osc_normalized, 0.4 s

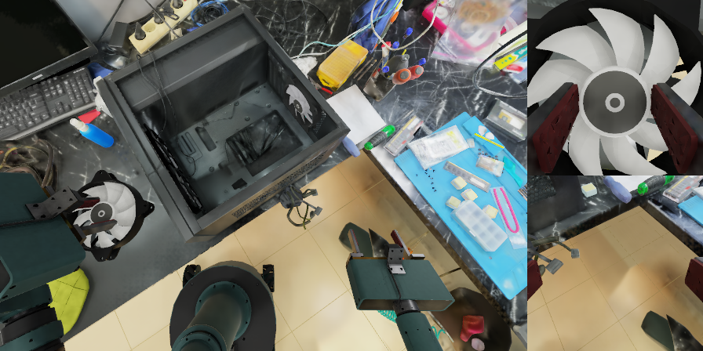R 327 -422 127, 79 -1 -62, -1 -100 1, 86. L 364 90 268, 23 -25 -94, -73 -68 0, 41. Camera 331 -182 651, 25 0 -97, 0 -100 0

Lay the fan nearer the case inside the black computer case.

[0.000, 0.000, 0.000, 0.000, 0.000, 0.000, -1.00, 0.403, -0.497, 0.038, 0.000, -0.004, 0.024, 1.00]
